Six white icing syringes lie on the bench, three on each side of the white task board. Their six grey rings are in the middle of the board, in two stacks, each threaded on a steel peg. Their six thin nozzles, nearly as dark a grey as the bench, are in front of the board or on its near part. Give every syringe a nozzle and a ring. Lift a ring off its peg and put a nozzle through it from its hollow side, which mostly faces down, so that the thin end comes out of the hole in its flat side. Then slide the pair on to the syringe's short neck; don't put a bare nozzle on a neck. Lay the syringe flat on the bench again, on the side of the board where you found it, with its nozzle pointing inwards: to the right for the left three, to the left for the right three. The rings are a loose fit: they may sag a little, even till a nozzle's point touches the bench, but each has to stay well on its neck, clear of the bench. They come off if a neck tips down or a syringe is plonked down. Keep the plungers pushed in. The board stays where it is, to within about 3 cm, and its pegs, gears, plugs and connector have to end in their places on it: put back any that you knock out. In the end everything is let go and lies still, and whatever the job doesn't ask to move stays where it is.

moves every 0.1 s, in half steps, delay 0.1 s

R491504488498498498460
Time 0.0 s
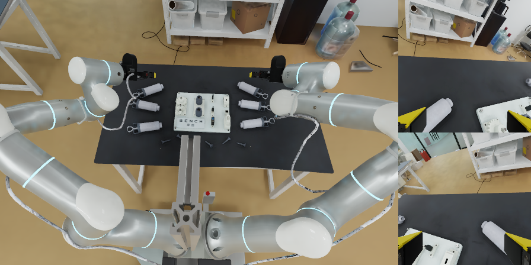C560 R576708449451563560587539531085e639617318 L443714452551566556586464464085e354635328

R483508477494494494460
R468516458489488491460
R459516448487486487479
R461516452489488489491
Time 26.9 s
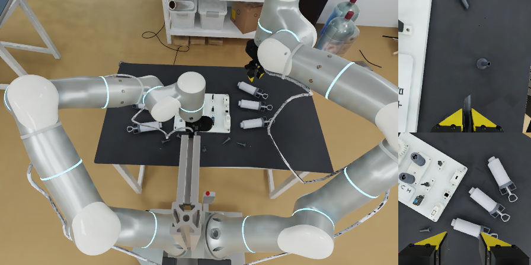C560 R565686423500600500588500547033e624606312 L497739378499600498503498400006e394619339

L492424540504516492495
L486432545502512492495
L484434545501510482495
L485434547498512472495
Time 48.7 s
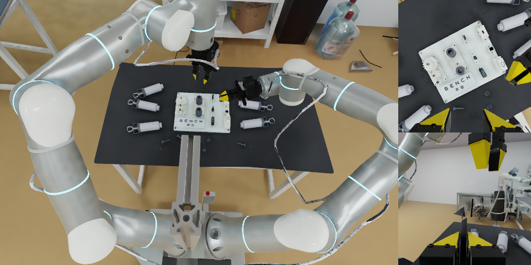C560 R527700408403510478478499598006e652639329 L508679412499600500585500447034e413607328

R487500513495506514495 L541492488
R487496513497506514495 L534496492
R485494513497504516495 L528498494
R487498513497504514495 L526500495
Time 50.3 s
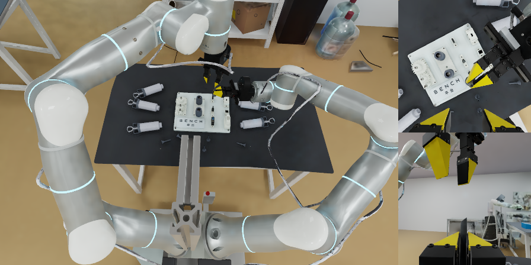C560 R521698414402485486486500599006e653650336 L518680409500600500585500447034e419607329

hold
hold
hold
L504504504498500500484
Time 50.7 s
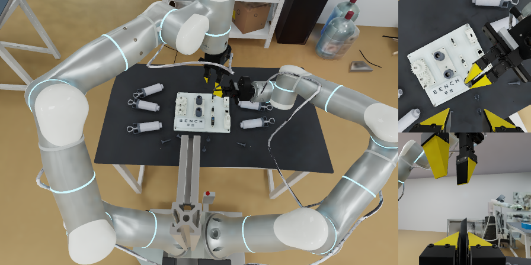C560 R521698414402484486486500599006e653650336 L518680409500600500585500447034e419608329

L506510506498500500484
L511524513500500500491
L513534521
L511542519
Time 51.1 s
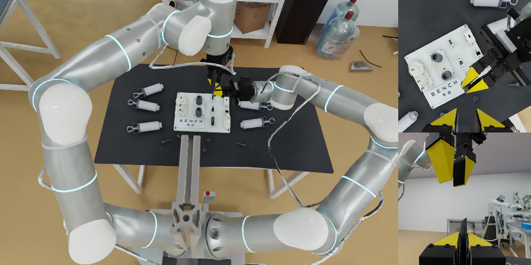C560 R521698414402484486486500599006e653650336 L521682410500600500584500446018e421608331

L511540517
L505528514
L501524510
L498520508
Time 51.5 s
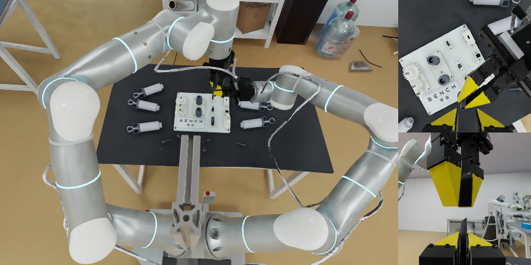C560 R521698414402484486486500599006e653650336 L523689412500600500584500446018e423611334

L498522506
L496518502
L496516502
L496514504
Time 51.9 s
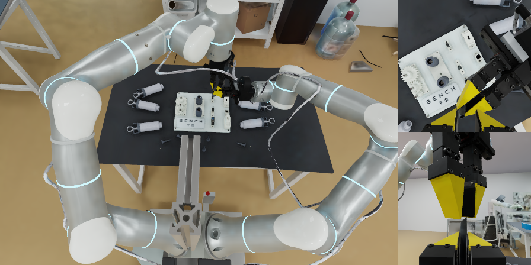C560 R521698414402484486486500599006e653650336 L524691413500600500584500446018e424611335

L494516504
L494516502
L494516502
L494514502
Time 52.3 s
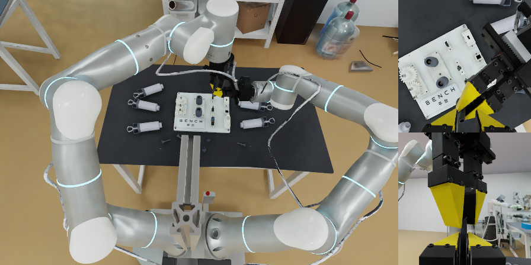C560 R521698414402484486486500599006e653650336 L524693413500600500584500446018e424612335

L494512502500498500482
L494508502500498500482
L496506500498500500493
L498504498
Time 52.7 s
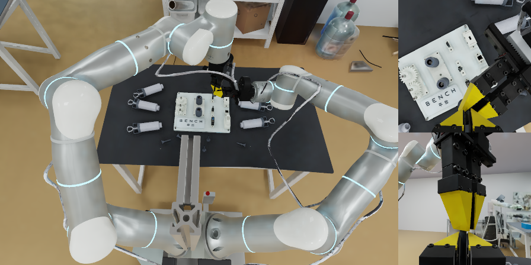C560 R521698414402484486486500599007e653651336 L523694413500600501585500447005e423612335

L498504498
L498504498
L498504498
L498504498
L498504498
L498504498
L498504498
L498504498
L498504498
L498504498
L498504498
L498504498
R498498500500500500529 L498504498
R498498500500500500529 L498504498
R498498500500500500520 L498504500
L498504502
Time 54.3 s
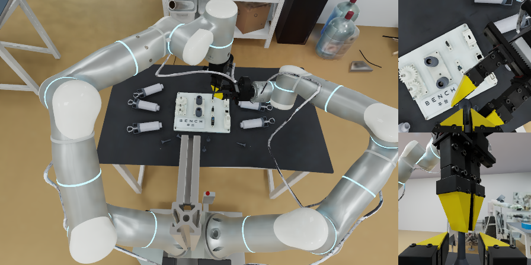C560 R521698414402484486486500599032e653651336 L523694413500600500585500447005e423612335

hold
hold
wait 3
R516504503
R532506504
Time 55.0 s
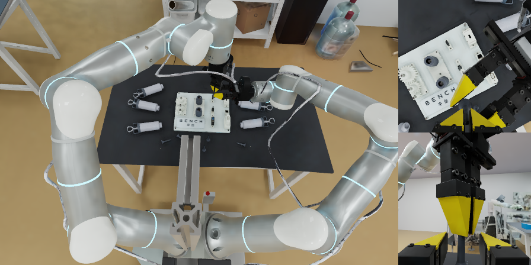C560 R521698414402484486486500599033e653650336 L523695413500600500585500447005e423612336

R553508509502502492500
R565510515503504484500
R553504511505506474500 L491510490
R534498504504506466500 L485520481
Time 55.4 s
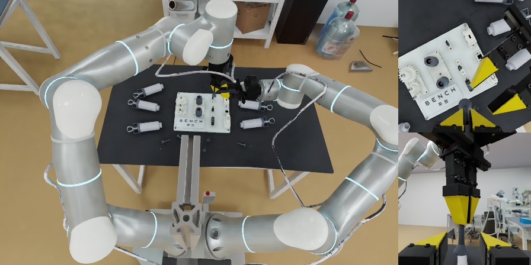C560 R530700416401492487487501599033e655647332 L523695413500600500585500447005e423612335

R518490495506502466500 L470536466500506502496
R510488493506502470500 L462548456500512502496
R508494496505502476500 L462546456498510502496
R508496494503502478500 L462546456496514500496
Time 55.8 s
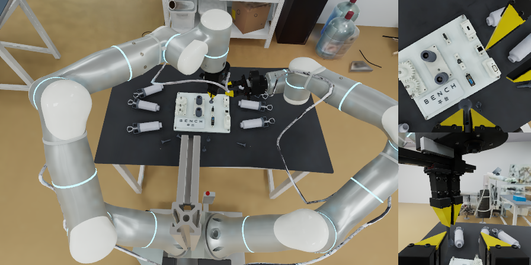C560 R534698417402515491491500600033e654638325 L519701407500600501582500442005e418610334

R512498497503504476500 L462548456498522500496
R512496495503504476500 L459550452498522502496
R510496495503504476500 L461552448498524500496
R510498495503504476500 L463552450500526500496
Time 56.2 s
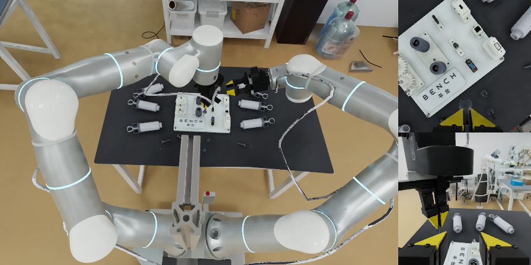C560 R536698418405531494494501600033e652631321 L512711400500600500572500431005e411610332

R510498495503504476500 L463552452498524500496
R512496495501504476500 L470558456498524500496
R512496495501504478500 L472562461498524500496
R512498497503504478500 L472564461498524502496
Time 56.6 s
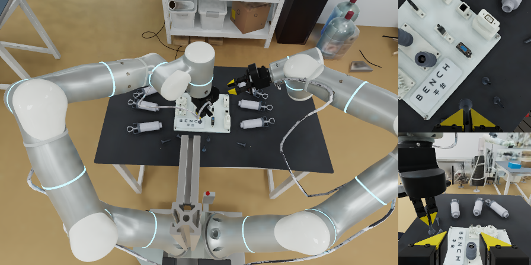C560 R538697418412547498498501600033e650626317 L506721392500600500558500418005e405610332

R512500497501506478500 L474566465498524502496
R510498497501506478500 L476568467498526500496
R510498497501504480500 L478568469498524500496
R512498497501506478500 L480568469498520500496
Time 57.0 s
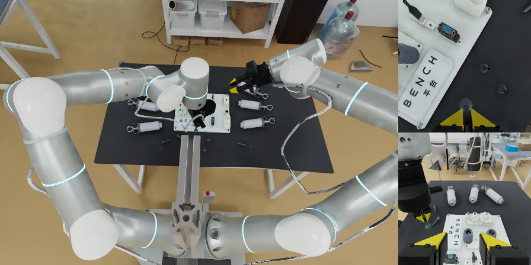C560 R540696418420560502503501600033e648622314 L502733387500600501542501409005e402613335

R516500499499510476500 L483562473498518500496
R512498495499506482500 L485548479496512502496
R512498497499506480500 L491540486498506502496
R518500501497510476500 L498534492
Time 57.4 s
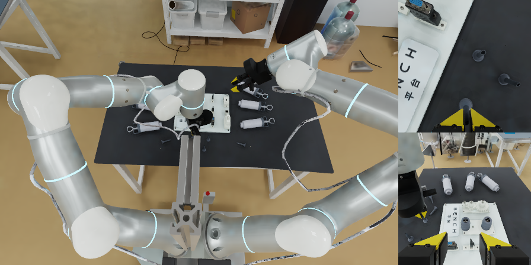C560 R542695419429571506509501600033e646619311 L499743383500600500532500405005e402616338

R510500497499506484500 L495524490
R512500497499506484500 L496522492
R518502501497510480500 L498522498
R512498499499506484500 L498520496
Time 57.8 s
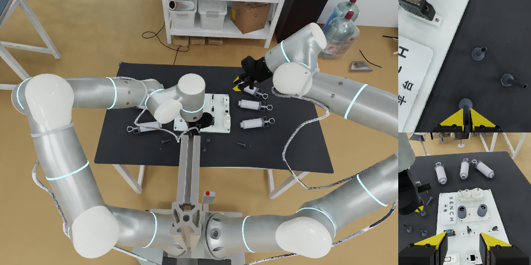C560 R545695419440579509516501599033e644616310 L499748383500600500531500405005e403617340

R512500497497508484500 L496514496
R516502499495510484500 L498510498
R512498499497508486500 L498508498
R514498501497510486500 L498506498
